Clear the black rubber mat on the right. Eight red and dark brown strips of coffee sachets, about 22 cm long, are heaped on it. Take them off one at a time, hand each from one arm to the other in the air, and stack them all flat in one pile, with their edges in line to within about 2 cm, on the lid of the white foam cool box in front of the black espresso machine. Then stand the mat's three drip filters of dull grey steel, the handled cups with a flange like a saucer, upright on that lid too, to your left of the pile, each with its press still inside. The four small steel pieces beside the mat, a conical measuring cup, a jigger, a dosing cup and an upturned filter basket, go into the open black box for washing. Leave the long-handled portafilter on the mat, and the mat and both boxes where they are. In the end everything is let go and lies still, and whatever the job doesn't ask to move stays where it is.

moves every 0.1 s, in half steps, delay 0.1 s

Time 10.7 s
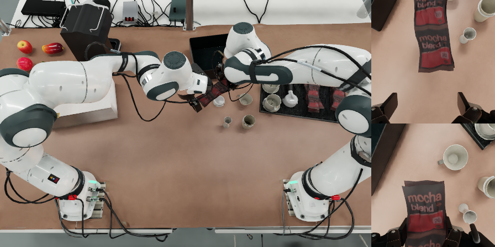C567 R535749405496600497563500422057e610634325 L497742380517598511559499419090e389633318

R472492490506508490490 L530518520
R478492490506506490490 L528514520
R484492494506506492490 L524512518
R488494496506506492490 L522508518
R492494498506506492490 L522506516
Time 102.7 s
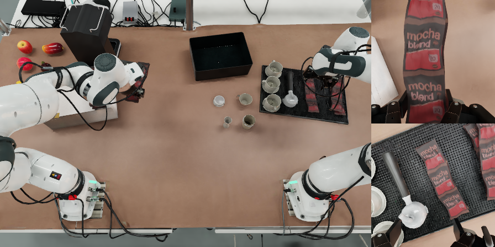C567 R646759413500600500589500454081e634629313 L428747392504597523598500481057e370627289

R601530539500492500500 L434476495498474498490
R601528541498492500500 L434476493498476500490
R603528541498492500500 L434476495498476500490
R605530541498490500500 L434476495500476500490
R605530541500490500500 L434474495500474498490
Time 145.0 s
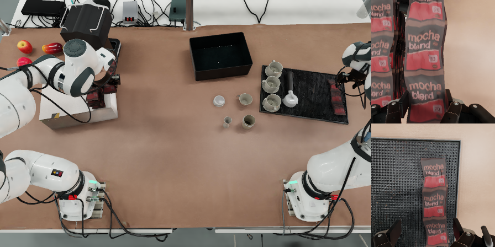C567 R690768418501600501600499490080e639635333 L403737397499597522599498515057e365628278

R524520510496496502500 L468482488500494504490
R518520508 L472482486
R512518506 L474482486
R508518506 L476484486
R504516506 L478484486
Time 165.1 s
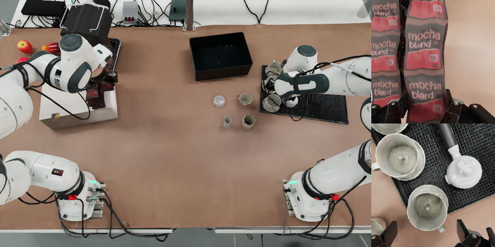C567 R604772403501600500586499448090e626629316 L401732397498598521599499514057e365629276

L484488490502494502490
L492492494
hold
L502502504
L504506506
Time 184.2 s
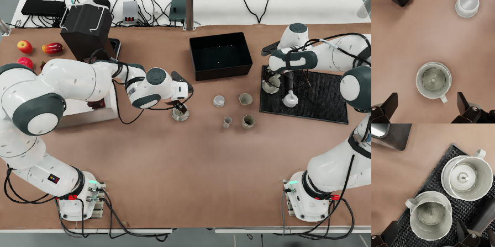C567 R604775435503600501588497547089e624639340 L479768390517597519571501429089e389636325

R512480490498494506500 L530528510496506498500
R506480488498494506500 L526524510496504498500
R502480488498496506500 L522522510496504498500
R500480488498496506500 L518520510
R500480488498496506500 L516520510
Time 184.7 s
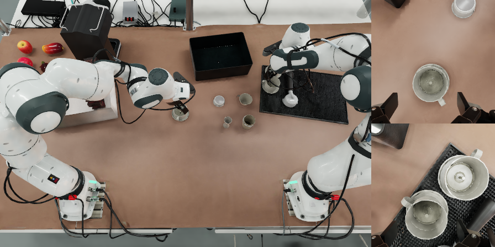C567 R606775435503600501587497549089e624639340 L480769390517597519569501428089e390637327

R500480488498496506500 L516520510
R500482486498496506500 L516520508
R500484486 L512516508
R500490484 L508510506
R498498486 L502502504
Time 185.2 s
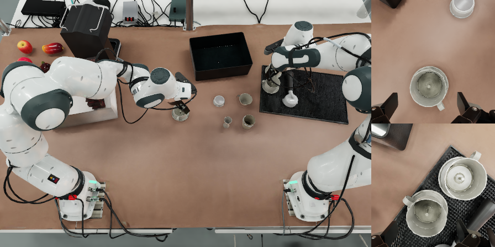C567 R606772435500600501586499550089e625638339 L482771391518597517568500427089e391639329

R496502488 L498496502
R496504494 L494492500
R498504498 L494492498
L494492496
R500500504 L496494494
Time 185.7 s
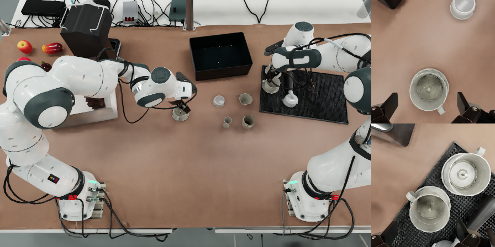C567 R606772433500600499586500551089e625637338 L483772392519597516568499427089e392640331

R500500504 L496494494
R498500504 L496494494
R498500504 L494494494
R498500504 L494494496
R498500504 L492496496
R500500504 L492498496
R500500504 L492500496
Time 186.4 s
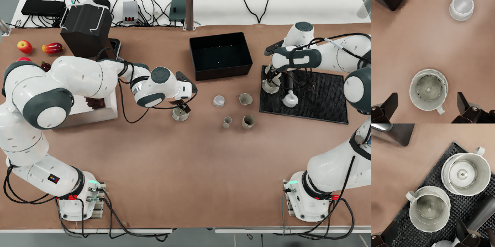C567 R606772433500600499586500551089e625637338 L483771392519597517568499427089e392639330

R500500504 L496502496
R500500504
R500500504
R500500504
R500502504
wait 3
R500524506 L504518502
R502546508 L504538504
R502564508 L506562506
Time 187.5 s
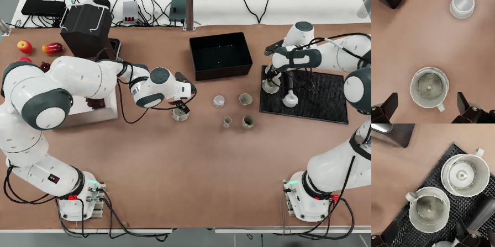C567 R606772434500600500586500551089e625638338 L482771391518597517568500427089e392639330

R502580506 L510584510
R504578502 L514592510
R504570500 L518592508
R506556500 L520578508
R508546498 L520562510
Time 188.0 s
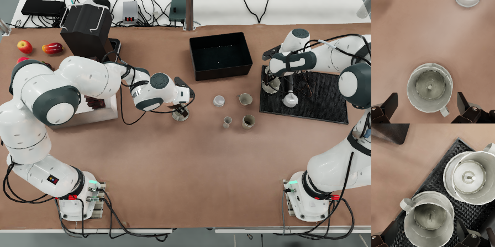C567 R605782434499600500586501550089e625641344 L480782391518597516568499427089e395643334

R510532498 L518548512
R510522500 L516542510
R508516500 L516532510
R508512500 L516526510
R508512500 L516522510
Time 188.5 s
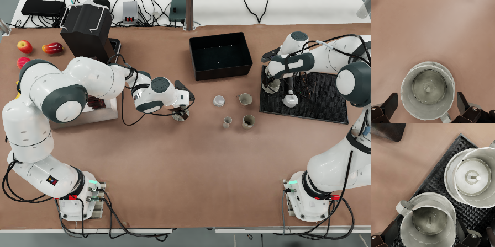C567 R605786434498600500586502550089e625643346 L480788390518597515568499427089e397646337

R508512500 L516520512
R508510500500500496492 L516518510
R506506500500500496492 L512514506
R504500500500500496485 L508506504500500498492
R500494500502500498492 L502498502500500500492
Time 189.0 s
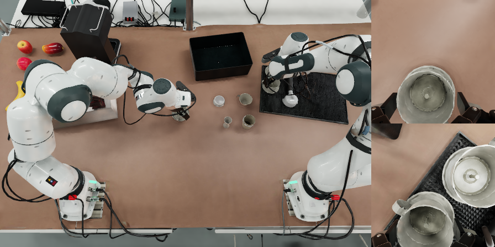C567 R606787434499600499586501550082e625643346 L482790392518597517568500427089e399648338

R498490500502500498485 L498490502500500500486
R498488500502500498490 L496486500500500500493
R500484500502500498460 L494484500500500500486
R500482500502500498460 L492482498500500500491
R500482500502500498460 L492480498500500500460
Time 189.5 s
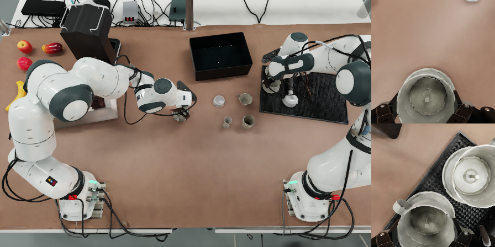C567 R607787434499600499586501551077e625643346 L483791392519597517568499427076e400649339

R500482500 L492476498500500500460
R500466500 L492454498500500500460
R500450500 L490432498
R500430500 L476408500500496502490
R500414496 L456392501498494504490
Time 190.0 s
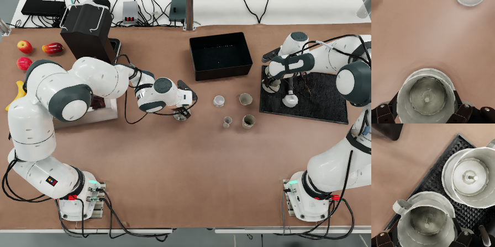C567 R606785434499600501586500551077e625643346 L485788393520596517569499427076e399648339

R500426490 L452408499498496504490
R498444488 L452432491
R498464486 L456460481
R496480484 L462478473496504506490
R496486484 L468484474496504506490
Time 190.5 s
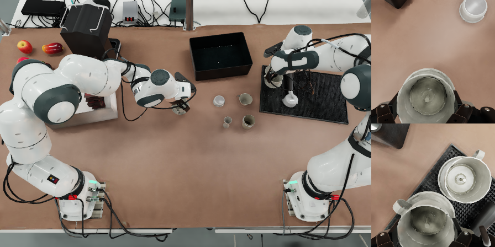C567 R607777436500600502586499551077e625639341 L483778396520596519571499430076e394643335

R496486484 L472482478496504504490
R496484486 L474478484
R496484490 L478478492
R496488494 L484482498
R496494496 L494490500
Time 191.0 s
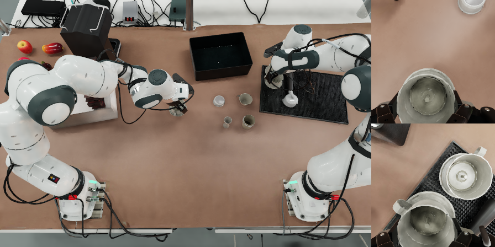C567 R607776434501600500586499551077e625639340 L479776393519597516570499429076e392641333

R496500496
R498504496 L508504500
R498504498 L508508502
L508508502
L508508502
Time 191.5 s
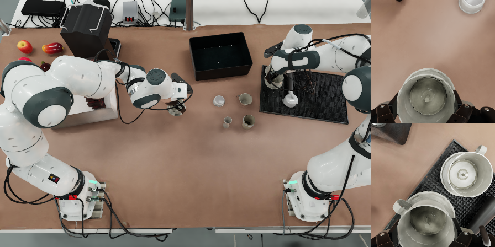C567 R607775433501600500586499551077e625638339 L478775392518597517570499429076e391639331

R498500504 L508508502
R500500504 L508508502
R500500504 L508508504
R500500504 L508506504
R500500504 L508504504
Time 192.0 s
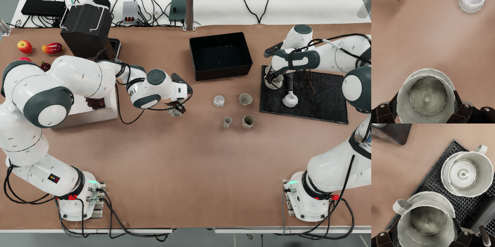C567 R606775433500600500586500550077e625638339 L478775392518597517570499429076e391640331

R500500504 L508500506
R500500504 L508498506
R500500504 L506498504
R500500504
hold
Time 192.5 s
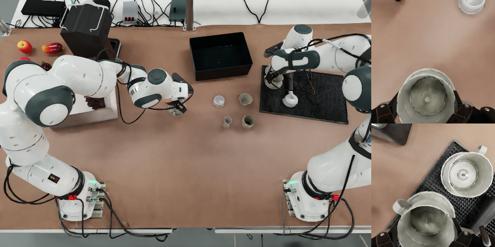C567 R606775433500600500586500550077e625638339 L479776393518597517570499429076e391640332

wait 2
R500480502 L476482506502496500490
R500458502 L454464511502492500490
R496438498 L432448517502488502490
R490426492 L412432521502488502490
R476428482 L396424515502486504490
R462436477496496500490 L390422508502486504490
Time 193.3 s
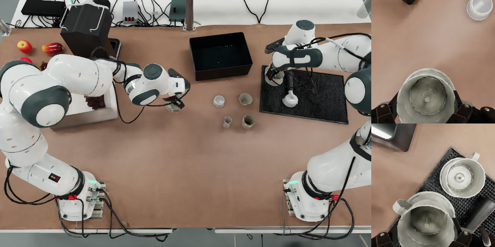C567 R605768434500600502587499550077e625637336 L475771397519597517574497433076e389638330

R448458471496494498490 L388424502502486506490
R440474469494494498490 L390426498502486506490
R434490467494494498490 L392430496502486506490
R432496467496496498490 L394430499502486506490
R432498467 L394432499502486506490
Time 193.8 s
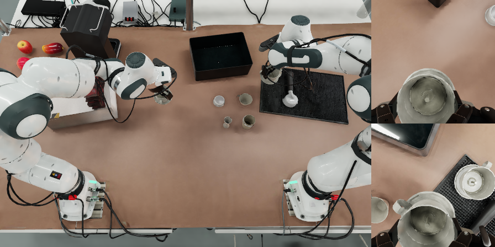C567 R595761431499600502584500555077e623634331 L460760402518597519579497439076e382632319

R434498467496498498490 L394432501502486506490
R436500465 L392434502502486506490
R436500465496498496490 L390434502502486506490
R436500465 L392434502502484506490
R436500465498498496490 L392434502500484506490
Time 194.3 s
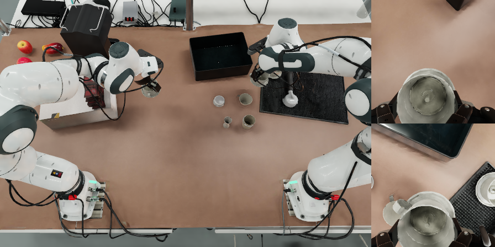C567 R582761427498600501582501558077e621634330 L446749405516597520584497446076e377628308

R438500467498498496490 L394434503500484504490
R440500469498496496490 L396436501500486504490
R440500471498498494490 L396436501502486504490
R440500473498498494490 L396438501500484504490
R438502475498498494490 L398436499500484504490
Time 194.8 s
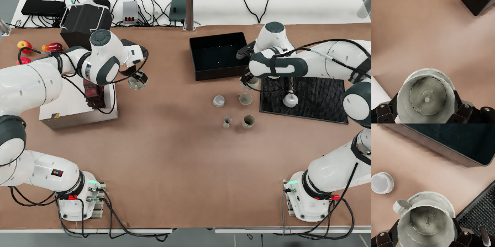C567 R569761421498600501580502560077e618634329 L432738410514597522589498454076e373627299

R438502479498496494490 L400436499500484504490
R438502481498496494490 L402436501500484504490
R438504483498496492490 L404434501500484502490
R436508485498496492490 L402436503500484502490
R436510487498496492490 L402438503500484502490
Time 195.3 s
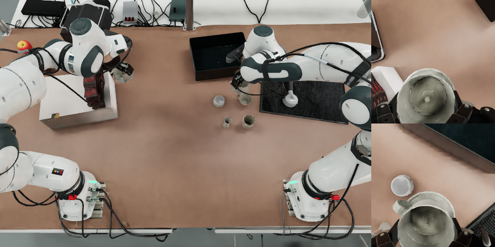C567 R556759415497600500577502563077e616634328 L417728413511597523593498462076e370627292

R434514489500496492490 L398446497498484502490
R436516491500496492490 L396452493498484502490
R436518491500496492490 L392462484498484502490
R434518493498496492490 L390470478500484504490
R434520493498496490490 L388478472500484504490
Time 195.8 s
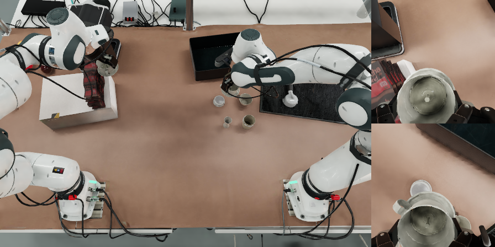C567 R544759410496600500575503566077e612635329 L401720415509597524596498471076e368627287

R434522493500496490490 L386488466500486504490
R432526493500496490490 L385494460500486504490
R432528493500496492490 L383496456500486504490
R432530493500496492490 L383496454498484506490
R434530493500496492490 L385496454498484506490
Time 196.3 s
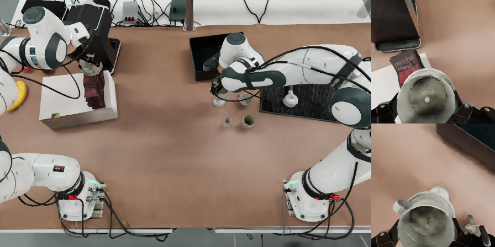C567 R531760406496600500573503569077e608638332 L384719414508597524598497479076e366627282

R434532493500496490490 L385496454500484506490
R434534493500494490490 L385498454500486508490
R434536493502494492490 L383502456500486508490
R432540493502496492490 L385508458500484508490
R434542495502496492490 L386518464498484508490
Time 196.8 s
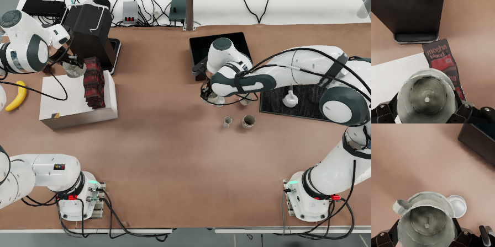C567 R519763402497600499569503572077e603641336 L366719411507597525599496488076e366628278

R434544495502496492490 L390526470498484508490
R432544495502496492490 L396538479500484508490
R434546495502496492490 L402550489500484508490
R434546493502496492490 L406562499500486508490
R434546493502496490490 L410572507500486508490
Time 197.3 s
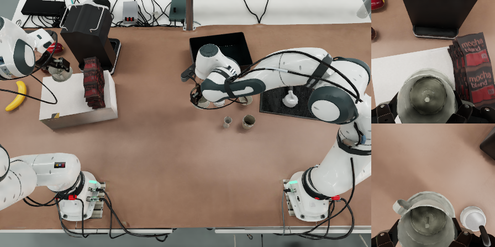C567 R507768398496600499567503574077e597646339 L350723409505597525600495499076e365628278

R434548493502496490490 L412578513498486508490
R432548495502496490490 L414580513498486508490
R432548495504496492490 L414578513496486508490
R436548497504496492490 L416574511496486508490
R454542501504498492490 L434554507498490508490
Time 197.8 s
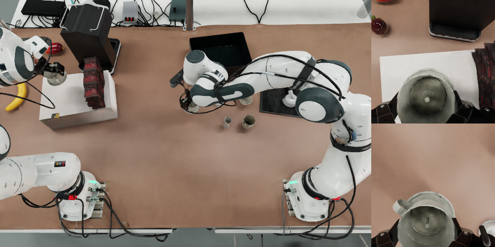C567 R495772394496600498564504577077e591652342 L337736412502597526600496508076e363627288

R460540503504498490490 L438546507498492508490
R466538506504498490490 L444536507498494506490
R468536506506498490490 L446532507498494506490
R472534506506500490490 L450528505498494506490
R476534506506500490490 L454526505498494506490
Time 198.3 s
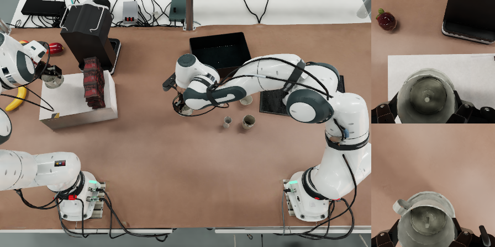C567 R487775392496600497562504579077e586657344 L329745413500597525599497513076e362627297

R482532508506500490490 L460522505498496504490
R486532510506500490490 L464518503
R490530512506500490490 L466516504500496504490
R490530512506502490490 L468516504
R490530510506502490490 L470516502
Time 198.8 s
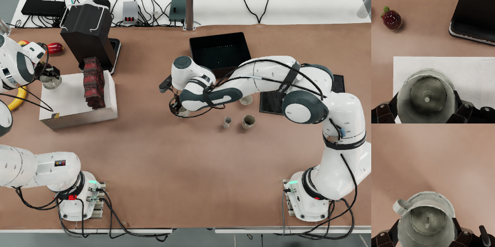C567 R483777390496600497561505579077e583660344 L325748415498597525599498516076e361627301

R490530510506500490490 L472516502
R494530510506500490490 L476510500
R498528512508502490490 L480506500
R502526512508502490490 L484502500
R504526512508502490490 L486502500
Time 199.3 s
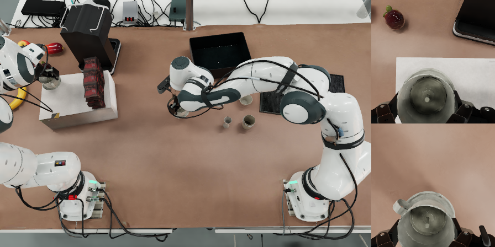C567 R482777390496600497561505579077e582661344 L323750415497597525599499516076e360627304

R504524512506502490490 L486502498
R500522510506500492490 L488502498
R498518508504500494490 L492502498
R498510506
hold
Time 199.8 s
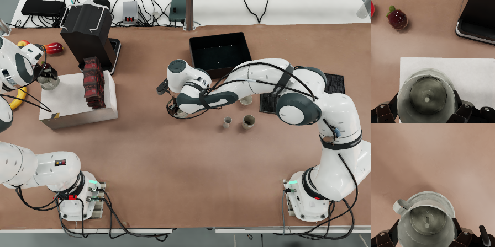C567 R482781391500600500561500579077e580663344 L321750415497597525599499517076e360627304

R502496502
R502492500
R504494498
R504496498
R504496496
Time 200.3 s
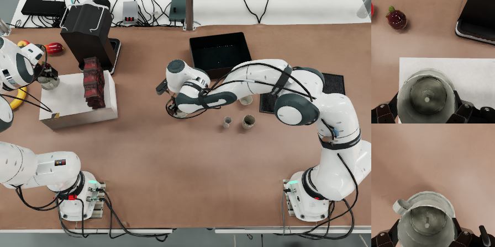C567 R481781392501600500561499579077e579664345 L321751415497597525599499516076e360627304

R504496496
R504496496
R504496496
R504496496
R506516496 L500516502
R506534496 L500532502
R506542496 L500538502
R502548498 L502542500
R496548502 L504538498
R492548504 L506534498
R490538506 L506522496
